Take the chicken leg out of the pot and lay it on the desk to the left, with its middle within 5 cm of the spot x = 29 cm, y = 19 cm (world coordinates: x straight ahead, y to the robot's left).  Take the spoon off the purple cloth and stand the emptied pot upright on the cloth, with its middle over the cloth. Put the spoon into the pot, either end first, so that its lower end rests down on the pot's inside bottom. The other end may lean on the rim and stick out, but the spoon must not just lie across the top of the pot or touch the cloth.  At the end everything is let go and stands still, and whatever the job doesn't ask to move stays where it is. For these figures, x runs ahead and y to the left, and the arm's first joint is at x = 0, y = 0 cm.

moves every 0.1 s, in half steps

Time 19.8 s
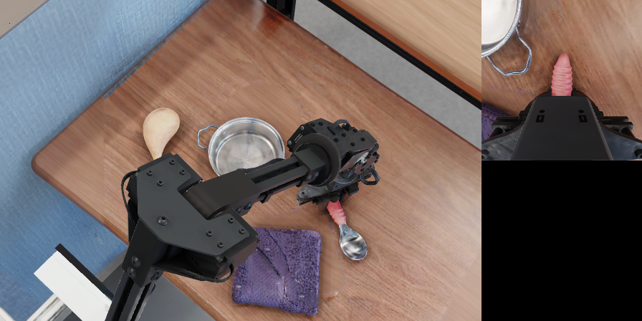C566 R529707335497600504408499461020

R502500500500502500515
R502500500500502500513
R500494500
R499494502
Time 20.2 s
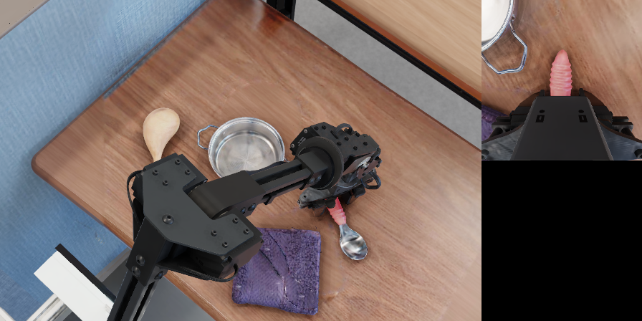C566 R529709334497600503407498463033

R499496502
R499496502
R497466505
R493438506
R478436526500496498500
R461452543499494496500
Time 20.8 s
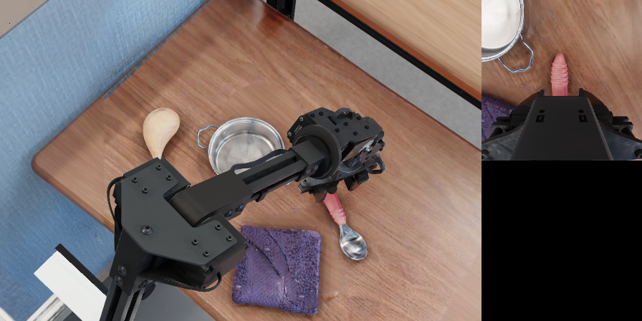C566 R528700337498600505406499465033

R459472541498490499500
R456484544498490499500
R457494542495494497500
R455498540496492499500
